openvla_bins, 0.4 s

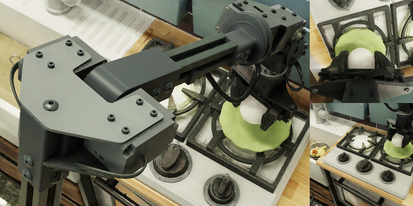R 132 7 627, 0 54 84, -69 -61 39, 42. Camera 598, 0 -53 -84

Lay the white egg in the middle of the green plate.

128 129 128 129 129 126 175
